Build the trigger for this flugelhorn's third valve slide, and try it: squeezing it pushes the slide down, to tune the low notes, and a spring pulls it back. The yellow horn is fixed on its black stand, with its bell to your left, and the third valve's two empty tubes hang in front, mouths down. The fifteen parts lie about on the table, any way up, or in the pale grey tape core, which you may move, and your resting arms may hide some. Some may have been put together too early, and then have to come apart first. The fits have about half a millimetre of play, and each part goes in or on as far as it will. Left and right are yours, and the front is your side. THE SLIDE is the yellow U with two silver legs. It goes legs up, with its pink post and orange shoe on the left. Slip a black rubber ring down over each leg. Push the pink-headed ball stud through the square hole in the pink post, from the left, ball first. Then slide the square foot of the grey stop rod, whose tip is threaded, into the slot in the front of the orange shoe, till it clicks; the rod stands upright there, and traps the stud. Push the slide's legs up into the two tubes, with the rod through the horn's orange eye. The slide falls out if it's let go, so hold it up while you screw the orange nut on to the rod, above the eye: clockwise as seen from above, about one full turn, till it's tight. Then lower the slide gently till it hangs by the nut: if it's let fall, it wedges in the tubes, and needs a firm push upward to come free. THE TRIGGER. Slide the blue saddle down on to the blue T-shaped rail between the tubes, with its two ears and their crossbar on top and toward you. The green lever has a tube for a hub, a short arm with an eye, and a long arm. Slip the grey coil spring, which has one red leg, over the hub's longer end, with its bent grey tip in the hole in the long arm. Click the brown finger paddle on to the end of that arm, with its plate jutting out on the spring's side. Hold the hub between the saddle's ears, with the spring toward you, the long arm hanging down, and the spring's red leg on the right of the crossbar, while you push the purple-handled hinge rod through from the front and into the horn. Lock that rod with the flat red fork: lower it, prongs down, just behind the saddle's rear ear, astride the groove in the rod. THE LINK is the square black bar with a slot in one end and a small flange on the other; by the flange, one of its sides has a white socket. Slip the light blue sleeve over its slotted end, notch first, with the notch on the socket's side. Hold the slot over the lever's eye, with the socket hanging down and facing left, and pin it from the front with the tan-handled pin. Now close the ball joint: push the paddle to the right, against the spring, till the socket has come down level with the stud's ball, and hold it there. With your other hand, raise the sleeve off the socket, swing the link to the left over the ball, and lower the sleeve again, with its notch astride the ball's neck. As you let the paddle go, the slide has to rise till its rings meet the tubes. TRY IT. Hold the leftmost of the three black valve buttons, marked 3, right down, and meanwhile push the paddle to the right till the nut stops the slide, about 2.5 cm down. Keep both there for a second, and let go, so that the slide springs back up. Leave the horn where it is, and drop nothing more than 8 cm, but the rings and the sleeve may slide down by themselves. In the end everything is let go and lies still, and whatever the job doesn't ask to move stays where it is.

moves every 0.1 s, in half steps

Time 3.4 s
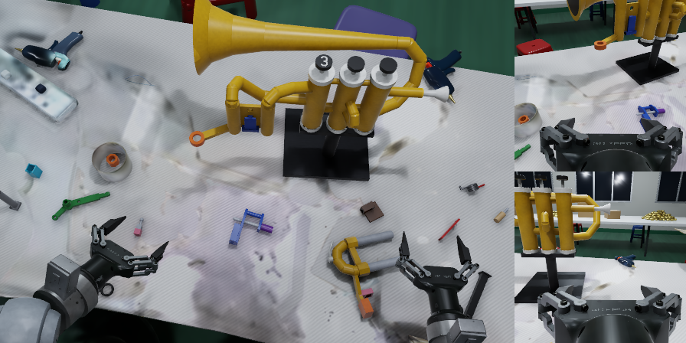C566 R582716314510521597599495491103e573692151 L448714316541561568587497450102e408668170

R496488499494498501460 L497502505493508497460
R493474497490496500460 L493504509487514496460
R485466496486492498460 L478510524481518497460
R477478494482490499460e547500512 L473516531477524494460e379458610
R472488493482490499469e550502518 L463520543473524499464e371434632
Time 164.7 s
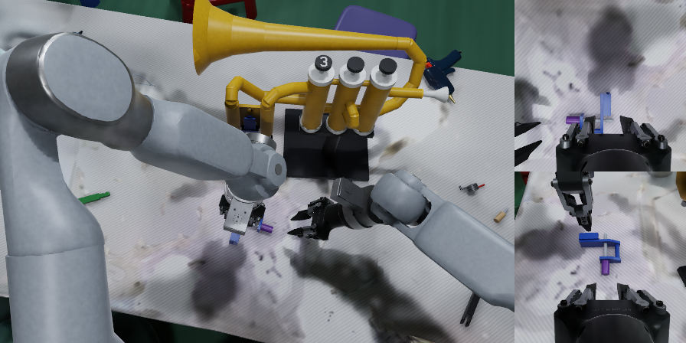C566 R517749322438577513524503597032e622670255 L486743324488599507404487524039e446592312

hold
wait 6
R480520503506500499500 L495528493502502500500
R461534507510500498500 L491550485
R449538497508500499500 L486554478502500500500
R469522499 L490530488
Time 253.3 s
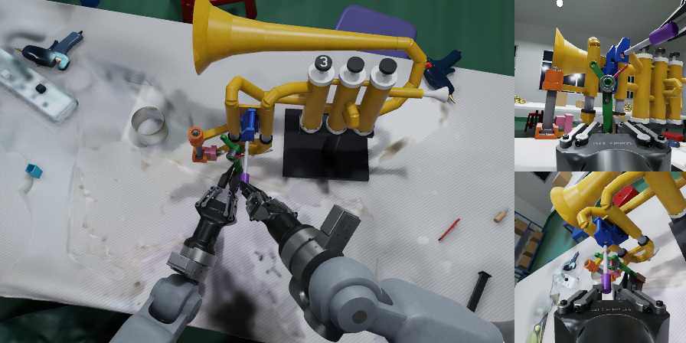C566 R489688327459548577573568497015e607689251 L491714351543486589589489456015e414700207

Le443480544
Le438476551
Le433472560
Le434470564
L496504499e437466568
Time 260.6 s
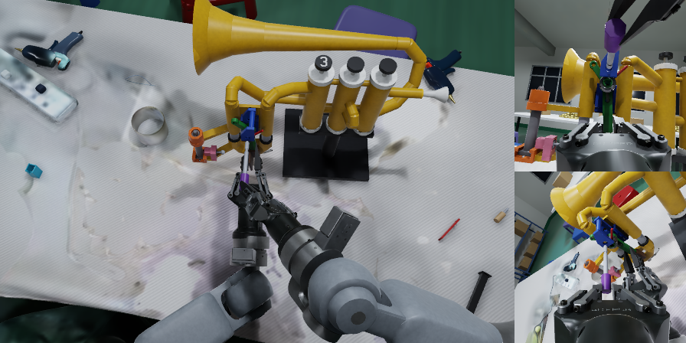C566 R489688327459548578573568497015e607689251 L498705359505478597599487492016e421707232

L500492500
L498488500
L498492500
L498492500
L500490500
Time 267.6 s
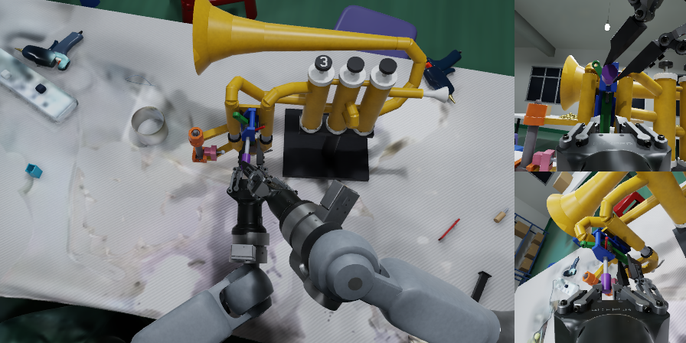C566 R489688337458547578573569497016e606687253 L498699360505478597599487492024e420707233

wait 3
R501498506
R500498512
R500498512
R500498512
R500498514
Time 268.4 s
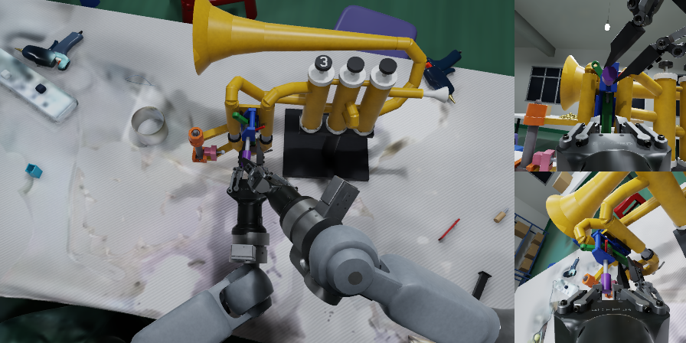C566 R489688339458547578573569497016e606687254 L498699360505478597599487492024e420707233

R500498512
R500498512
R501498516
R500500500
R500500500
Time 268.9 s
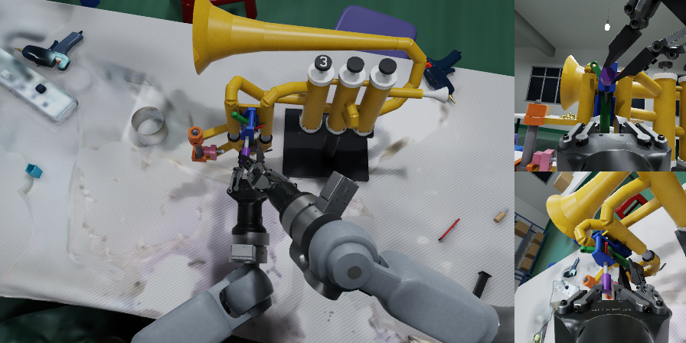C566 R489688341458547578573569498015e606687255 L498699360505478597599487492024e420707233

hold
hold
hold
R498500500498498500490
R498500502496496503490
R499498508
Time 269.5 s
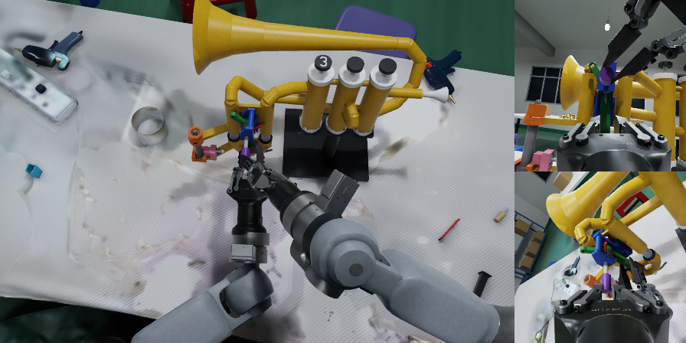C566 R489688341457548576572569497015e606687255 L498699360505478597599487492024e420707233

R502500514
R500500500
R500500500
hold
hold
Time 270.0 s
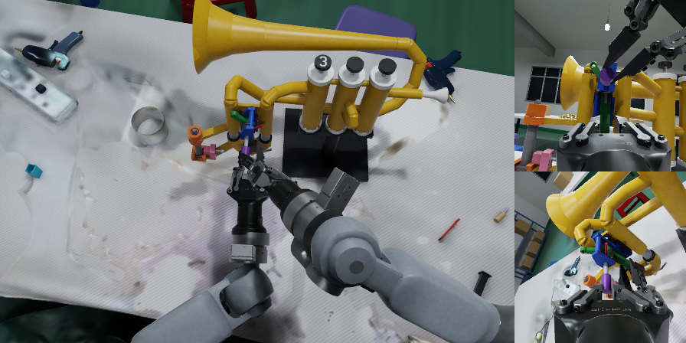C566 R489688341457548577572569498015e606686255 L498699360505478597599487492024e420707233

hold
hold
R498502498500498500514
R500504498498498500510
R502504500498500500508
R504502501
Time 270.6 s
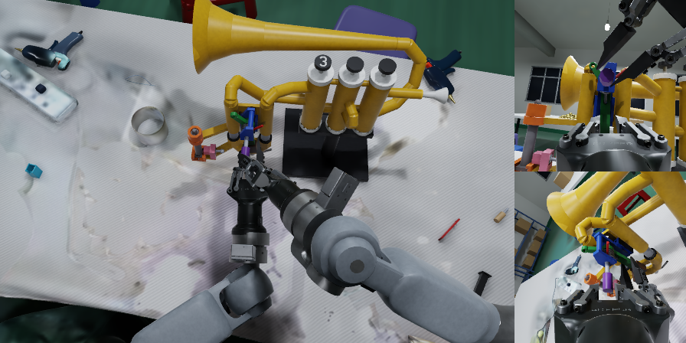C566 R488688341456548576572570498024e606687255 L498699360505478597599487492024e420707233

R502502502
hold
hold
R501502492
R499502484
R499502480
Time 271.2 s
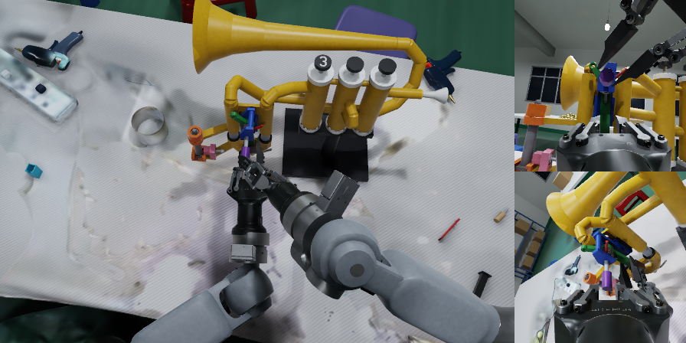C566 R488688340456548576572570497024e606687254 L498699360505478597599487492024e420707233

R500502488
R500502488
R500502486
R497502482
R499502484
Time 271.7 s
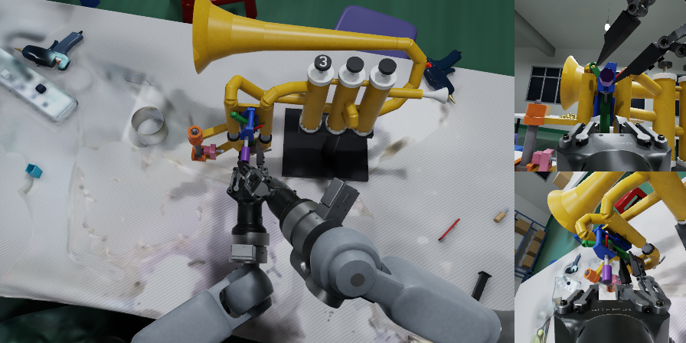C566 R488688337456548576572570497024e606687253 L498699360505478597599487492024e420707233

R500502488500498500476
R501502494500500500476
R500502498500500500485
hold
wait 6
R501500504
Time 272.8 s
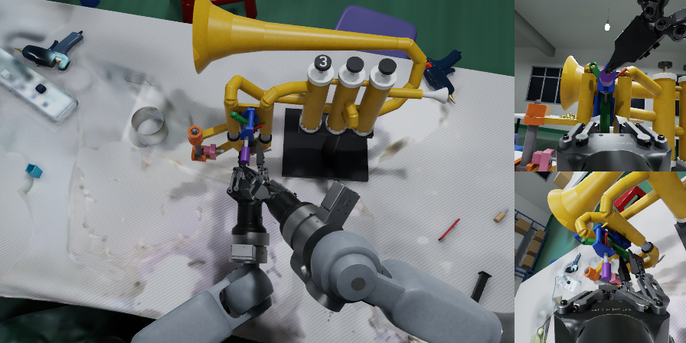C566 R488688336456548576571570498000e607687253 L498699360505478597599487492024e420707233

R500500510
R502500514
R503496516
R503496518
R503496516
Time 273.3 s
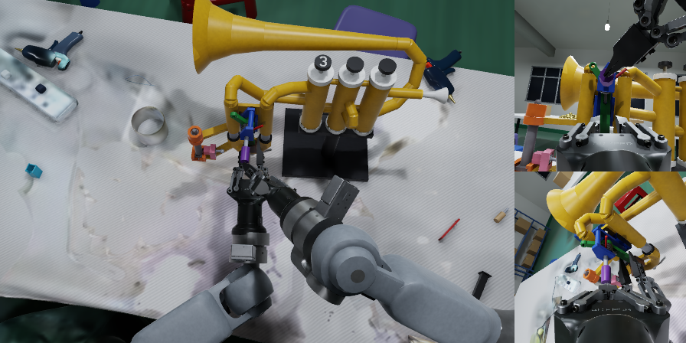C566 R488688338456548576572570498000e607687253 L498699360505478597599487492024e420707233

R503496516
R501496516
R503496516
R503496516
R503496518
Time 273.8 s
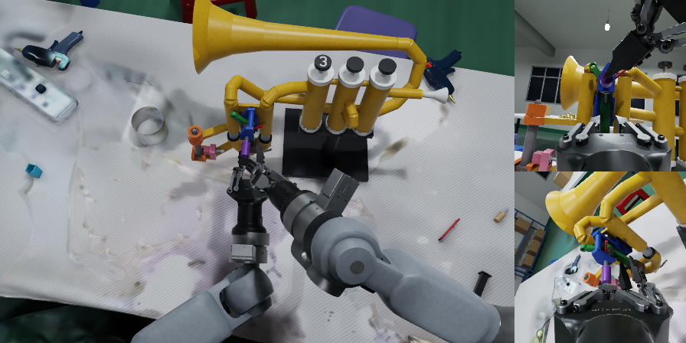C566 R488688341456548576572570498000e606687254 L498699360505478597599487492024e420707233

R502496514
R502496512
R502496510
R502496512
R502498512
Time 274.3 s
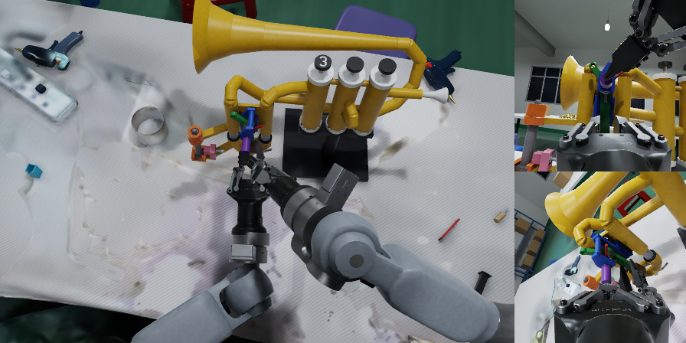C566 R488688343456548576572570498000e606686255 L498699360505478597599487492024e420707233

R502498512
R502496510
R501496508
R501496506
R503496506
R503496506
R503496506
R503498504
R500500500
hold
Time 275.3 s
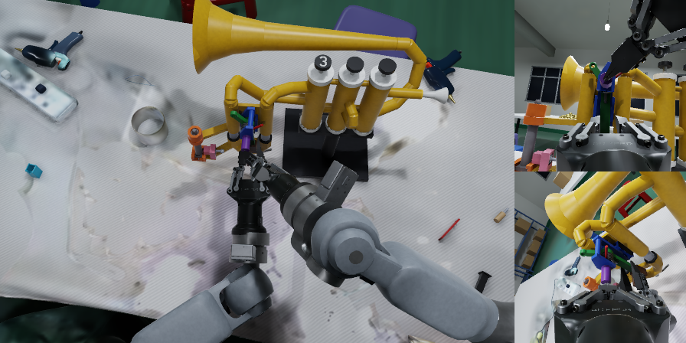C566 R488688344456548576572570498000e606686256 L498699360505478597599487492024e420707232

R500500498
hold
hold
R506504477498502498520 L500504476
R511508456495504495520 L498508452498502502500
R530522452490506492516 L498500452495508509500
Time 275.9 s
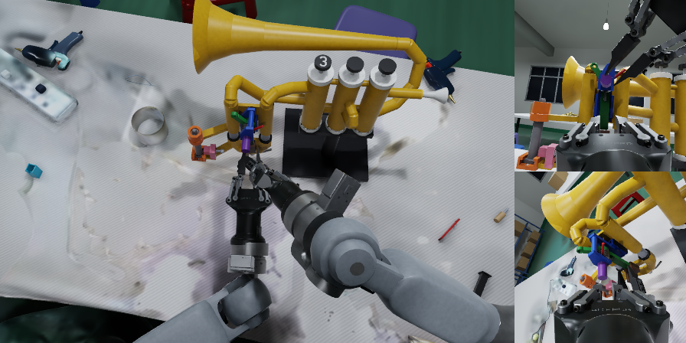C566 R491689339459551576573568494017e606686254 L497701354507479598599489490024e417705229

R548532463490508490505 L492484465494514513500
R560536471490510488500 L489474469492516514500
R560536473490510488500 L488480476492514514500
R559536476490510490500 L487484484492514514500
R561538475490508490500 L486490488493514516500
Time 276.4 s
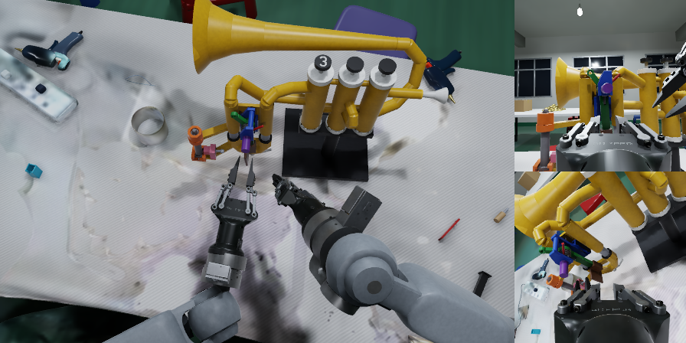C566 R504697335471560575578560482019e612685250 L495699348521488597598500479024e401696228

R563538477490508490500 L484492489493514516500
R566536480490510490500 L484496491490514514500
R564536481490510492500 L484496491490516514500
R562536481490508492500 L484496493490516514500
R564538481490508490500 L485500495488514514500
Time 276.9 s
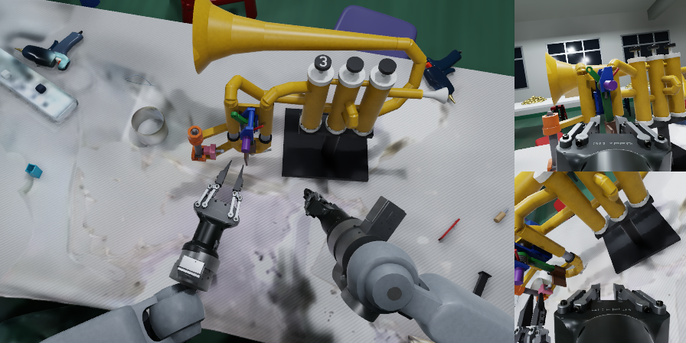C566 R522707331484568571581550470019e620683242 L491700345536503593592512464024e384678232

R564536481490508490500 L485498495488514512500
R564536481490508490500 L485500495490514512500
R566536482490508490500 L485502496488514514500
R566538480490508492500e532472476 L485504496486514515500
R566538482490510492500e533470478 L485500496488512512500
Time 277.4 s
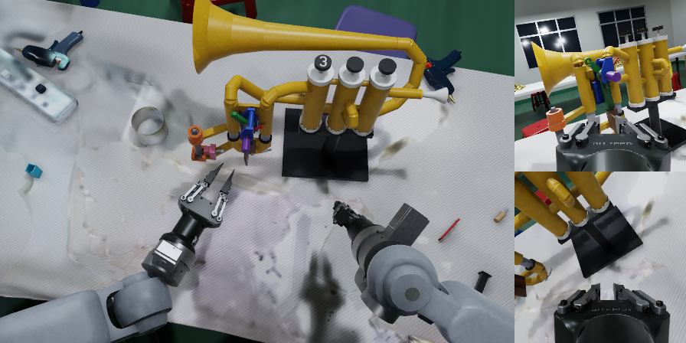C566 R539716327495575567582541460019e627678236 L487703343546519587585517451024e373657240

R566538484490510490500 L485506496488512512500
R566538484490508490500 L485508496486514513500
R568540482490508490500 L484508499486514511500
R566540482490510490500 L486508498486512511500
R564540483490510490500 L486510498484512511500
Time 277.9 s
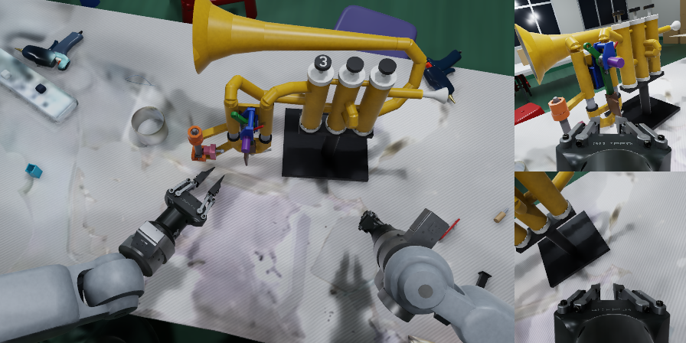C566 R555725325507579561581531450019e632673230 L482707342552536577577518439024e370633251

R566540482490510490500e520474484 L486510498484512511500
R568542482490510490500e522472486 L484512501484512511500
R568538484490508490500 L484514501484510511500
R568538484488508490500 L480516503484510511500
R568538484490510490500 L482520501481510509500
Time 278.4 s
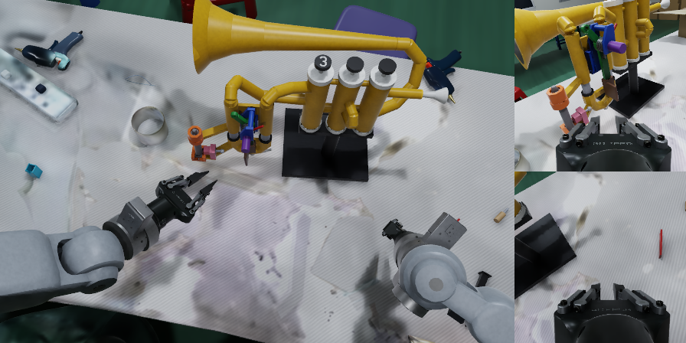C566 R572734322519582553579519442019e636669226 L478712341556553564569513429024e374610262

R568538484490510488500 L478520504481508509500
R568542482488510488500 L480522503481506507500
R566540484488510490500 L481520507483506507500
R560536483490510490500 L483518507485506507500
R542526485493506493500 L487512508489504506500
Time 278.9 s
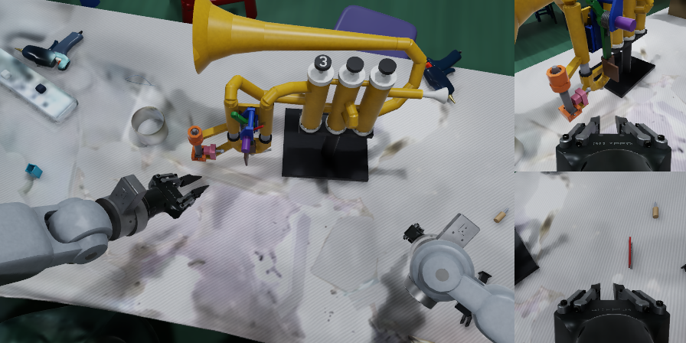C566 R587742320531584545575508434019e637667225 L474718341555566551564505423024e376603265

R532522486493506493500e505484507 L491516508490502504500
R532520488493506493500e505484515 L495520505490502502500
R529516493493506493500 L494520503490502502500
R525514492493506495500 L495514505492502501500
R515512493495504497500 L497510505494500501500
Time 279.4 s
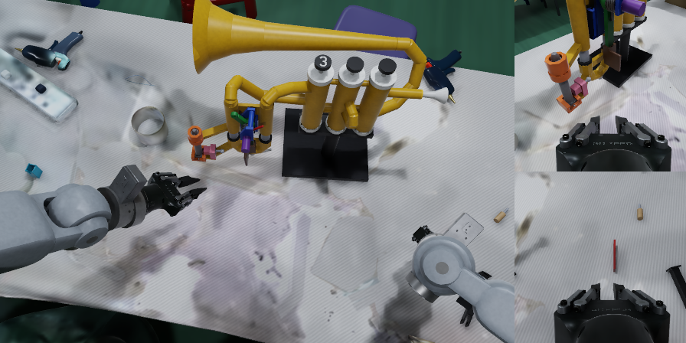C566 R594746318537584539572501430019e638665226 L473722341555571544562500422024e376605266

R511512494495502497500 L497508505
R509510494e504486513 L498508502496500501500
R509508494497502496500e505482515 L498508500494502501500
R513506496 L498506502
R511508494495502497500 L499508504496500501500
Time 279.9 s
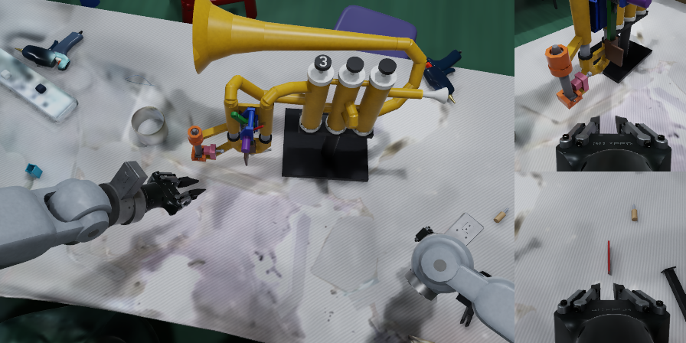C566 R597748318541584537570497429019e638663229 L472725341554574540562498421024e376607266

R507506495 L500506502
R501504496 L501498504
R499504496e503490506
R499504496e503490506
R501502496
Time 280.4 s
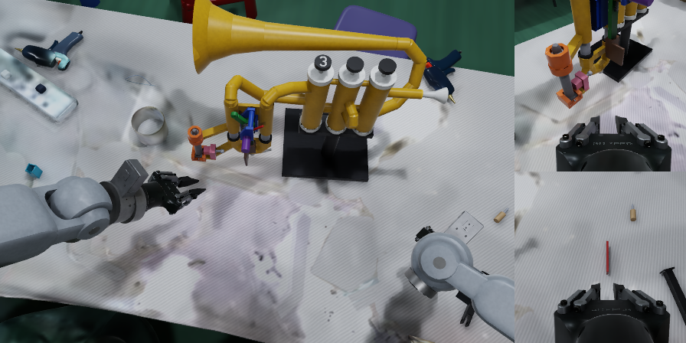C566 R598748318541584536570496429019e639663230 L472725341554574540562497421024e376607267

R501502496
hold
hold
hold
hold
hold
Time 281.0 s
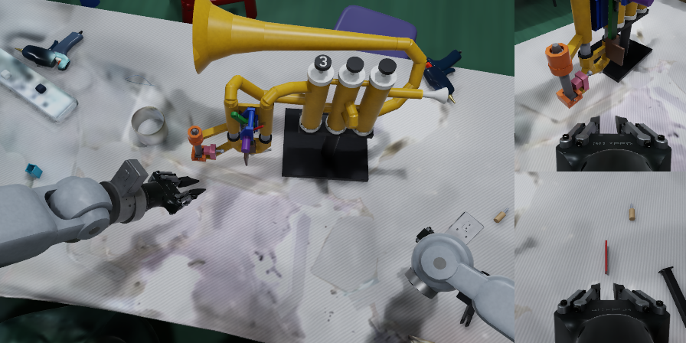C566 R598749317541584535570496428019e639662230 L472725341554574540562497421024e376607267

R515518514
R528534523498502502500
R534538522
R519522515
R510520510
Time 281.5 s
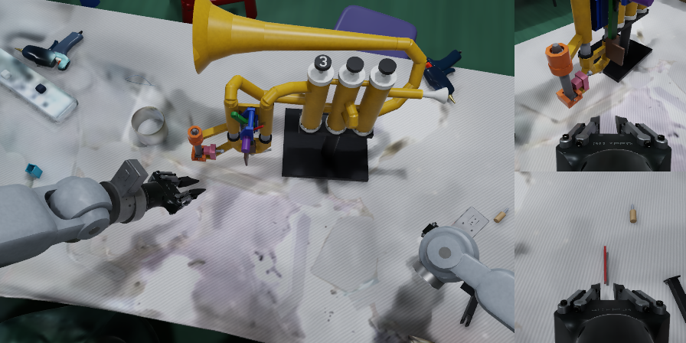C566 R603755322541585535569496428019e638663230 L472725341554574540562497421024e376607267

R508524511e498496513
R510524508e498494514
R510518508
R506516509
R505514507
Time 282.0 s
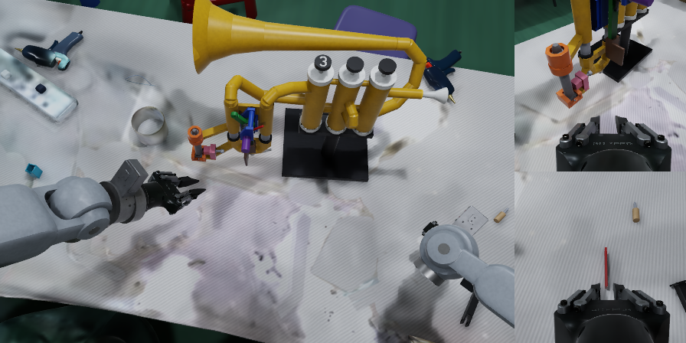C566 R606759324541585535569496428019e638662232 L472725341554574540562497421024e376607267

R505514505
R505516503
R503516504
R500510502
R498504500e499496508
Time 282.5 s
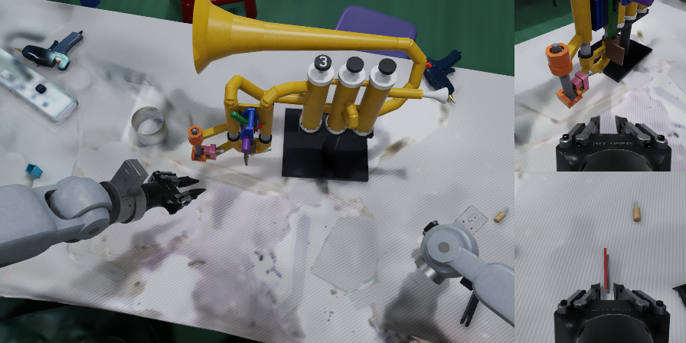C566 R607762324541585534569496428019e637663233 L472725341554574540562497421024e376607267

hold
hold
hold
hold
R498504502
R498506502
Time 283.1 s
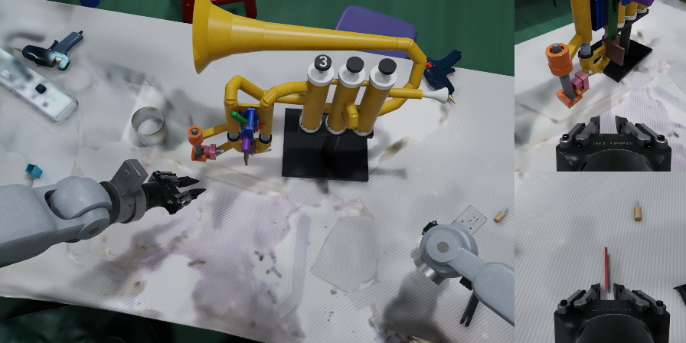C566 R607762325541585534569496428019e638663233 L472725341554574540562497421024e376607267

R500506500
R500508498
R500508498
R500506498
R500504500
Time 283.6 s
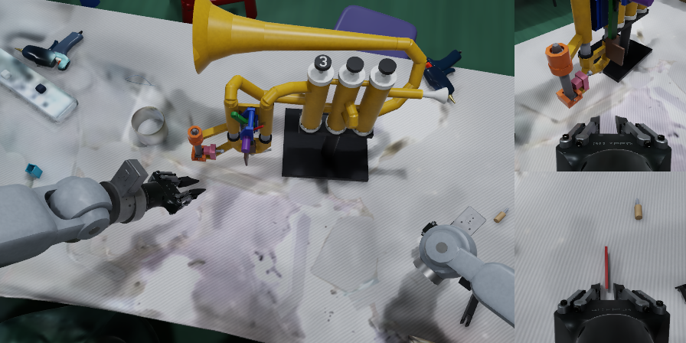C566 R607763325541585534569496428019e637663233 L472725341554574540562497421024e376607267

R500506500
R500506498e500492510
R500506498e500492510
R500500500
hold
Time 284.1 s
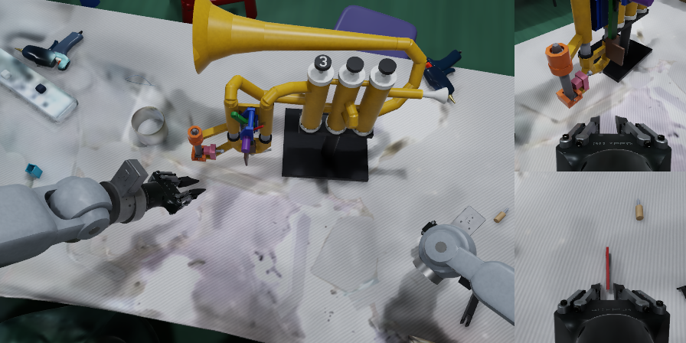C566 R607763325541585535569497428019e637662235 L472725341554574540562497421024e376607267

hold
hold
R500500500500500500480
R500500500500500500480
R500500500502500500489
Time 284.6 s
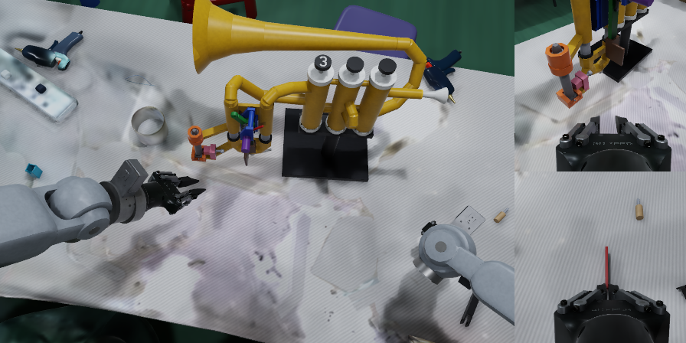C566 R607763325541585535569496428004e637662235 L472725341554574540562497421024e376607267

hold
hold
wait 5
R502474500
R502448502
R504436524510490488496
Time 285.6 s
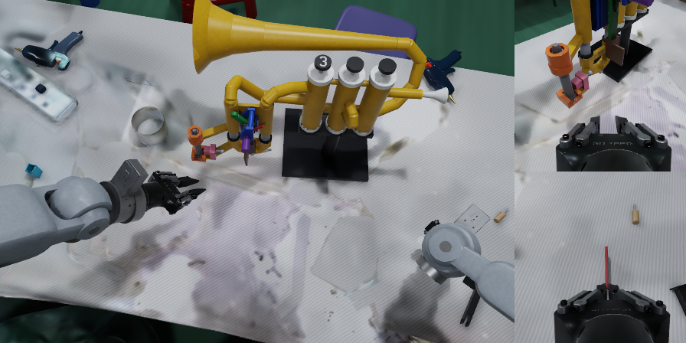C566 R608757326542583537570496429004e639660234 L472725341554574540562497421024e376607267

R503442538521482478496
R489458530520478476496
R482462527518478477496
R475462529516478477496
R465462530516476477496
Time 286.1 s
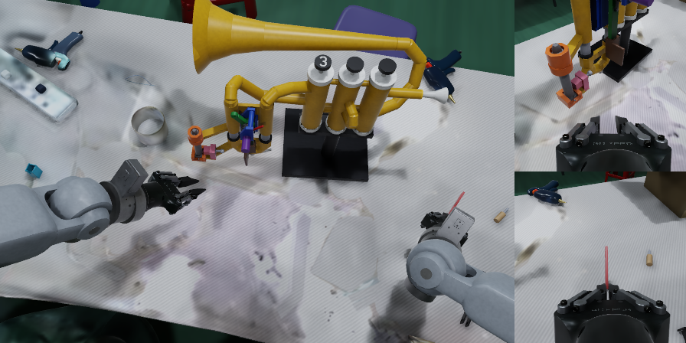C566 R606747333549566557580491441004e639659235 L472725341554574540562497421024e376607267

R460462529518476477496
R460464527518478477496
R456466526516478477496
R454464526516476475496
R453462524516476475496
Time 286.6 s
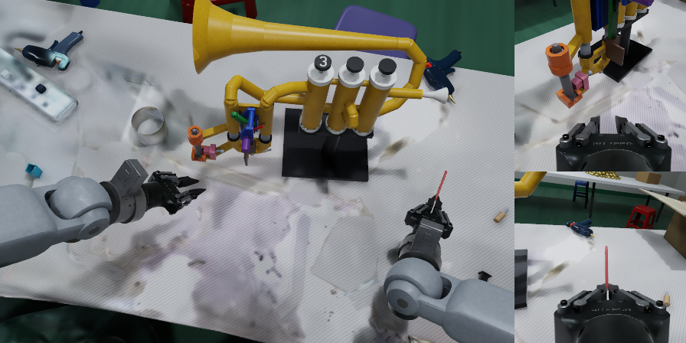C566 R596736341547541578588479458004e636661240 L472725341554574540562497421024e376607267

R453462522516478477496e489522504
R453460522518478477496e488526500
R452464518518478477496
R454464518516478475496
R454462518516480475496
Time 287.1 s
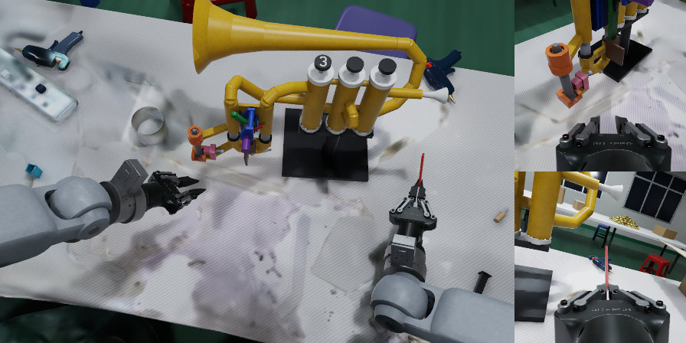C566 R586726346537520591590466471004e634664241 L472725341554574540562497421024e376607267

R453456520518480475496e491522493
R451458521518478475496e491526485
R456464516518480477496
R456462518518480475496
R450462517518480475496
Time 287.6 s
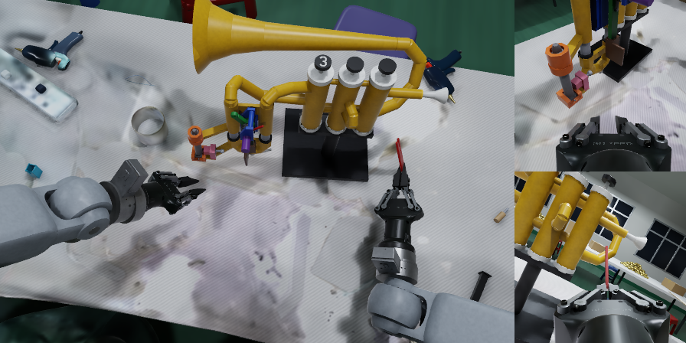C566 R572714351518494598584449481004e632667241 L472725341554574540562497421024e376607267

R452458516520480474496e495514493
R450458515520480474496e498516486
R460462513518482475496
R458458515518480475496
R454456514520480474496
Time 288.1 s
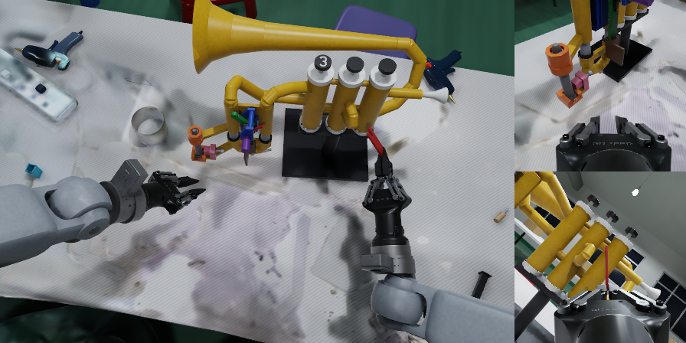C566 R559702355495475597573433486004e631668242 L472725341554574540562497421024e376607267

R453458512520482474496e499498504
R449460513520480474496e499500504
R455460512520482476496
R455458512522482474496
R449458511522482474496
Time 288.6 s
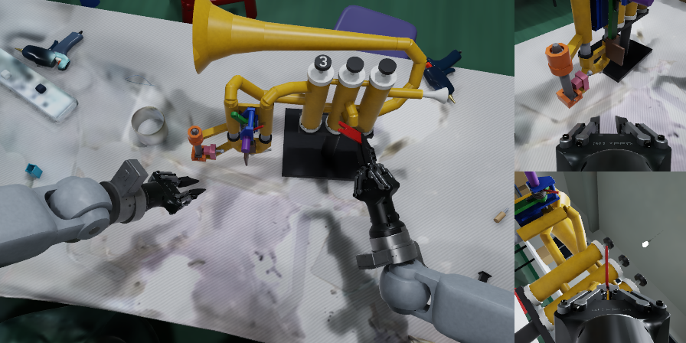C566 R547692357470461587558420484004e631665245 L472725341554574540562497421024e376607267

R451458511522482474496
R449458509522480474496
R451460509522482476496
R473476509512490486496e498494511
R491492506e500502498
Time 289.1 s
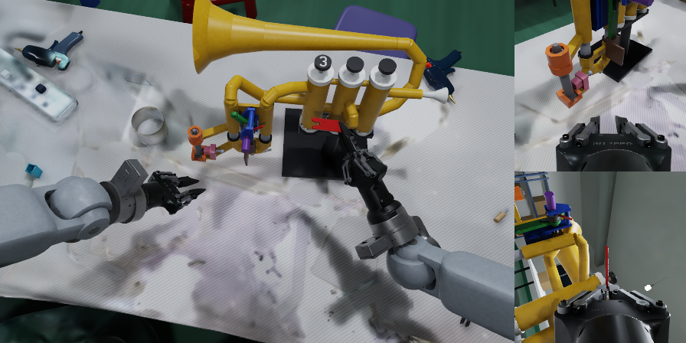C566 R536684358451457576545413479004e631660250 L472725341554574540562497421024e376607267

R503498504
R502498502
R500496502
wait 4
R480484501510492490496
R458472501519484478496
R450464507522482474496
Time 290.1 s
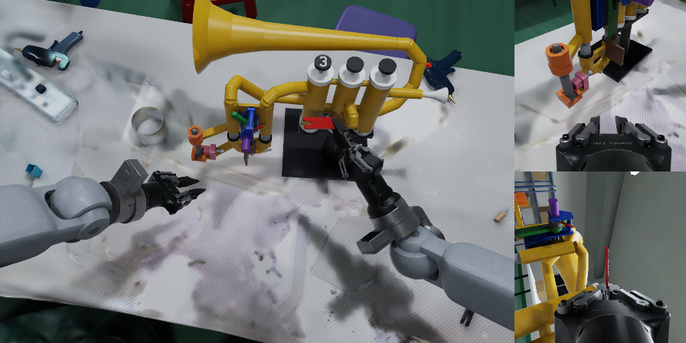C566 R531680359442456568538411475004e630658253 L472725341554574540562497421024e376607267

R450464505522482474496
R452468504522484476496
R452470504524484476496
R452472502524482474496
R454470504524482474496e488474526
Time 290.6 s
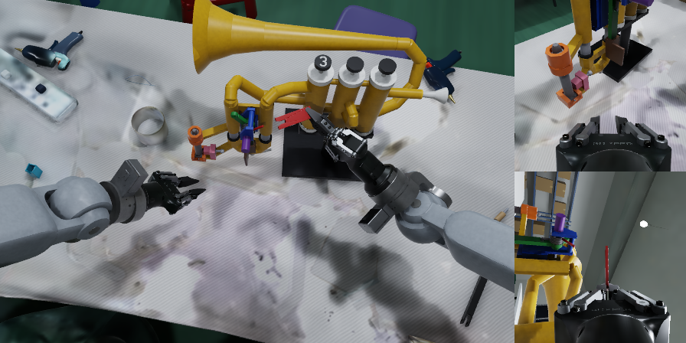C566 R518671359422459547522411460004e628650261 L472725341554574540562497421024e376607267

R456472504524484474496e488476524
R456472506524486476496
R456470504524486476496
R456474504524484476496
R460478503524484476496
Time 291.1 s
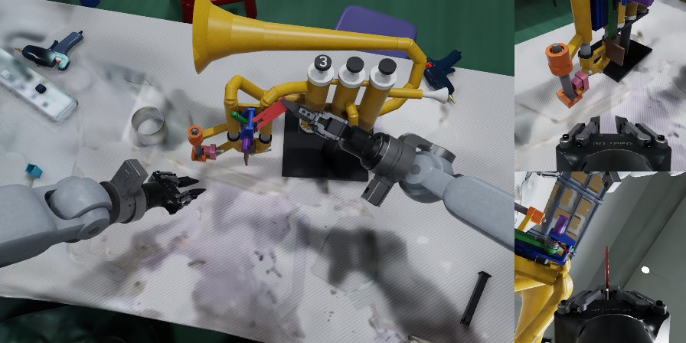C566 R508665359409470529510417445004e625643267 L472725341554574540562497421024e376607267

R460478505526486475496
R462480505526486475496
R462480505526486475496
R467482506526488475496
R466484504526488475496
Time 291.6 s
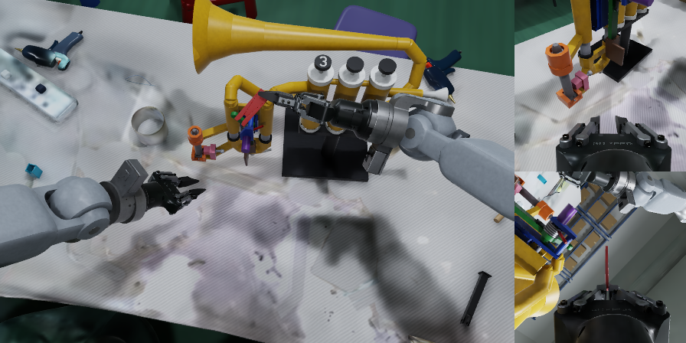C566 R497659360401488511500432426004e618632276 L472725341554574540562497421024e376607267

R468486505526488475496
R471486507528488475496
R475488508528490475496e475464519
R477490510528490475496e476466516
R480490512526490475496
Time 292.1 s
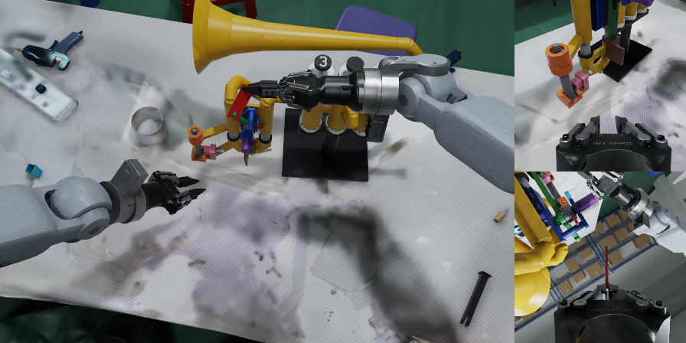C566 R490656361401510501495454412004e611622281 L472725341554574540562497421024e376607267

R480488512528492475496
R486494513528492475496
R488498514528492475496
R495504517528492475496
R497506517528494475496
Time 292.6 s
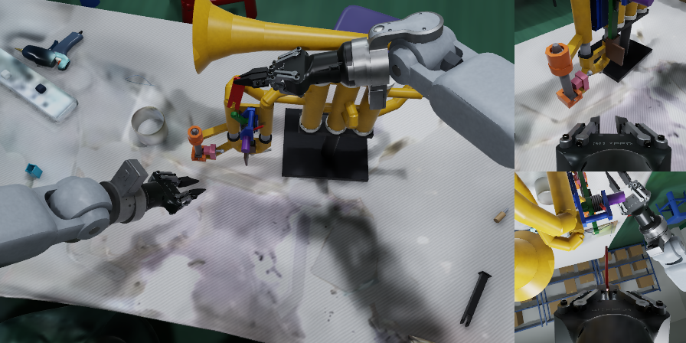C566 R487655364405531499494476403004e605612283 L472725341554574540562497421024e376607267

R503512518528494473496
R505516515528494473496e484476503
R511528514522494476496e492490501
R510530508515496483496
R509530507514496485496
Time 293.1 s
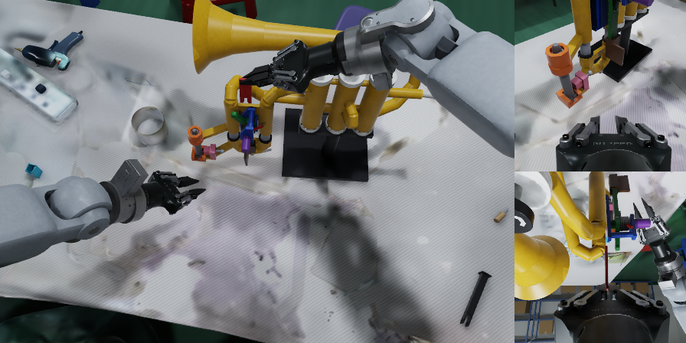C566 R489661368414551504495499400004e602606284 L472725341554574540562497421024e376607267

R504520501508498490496
R500516498
R498518498
R500522498
R500522498e503522504
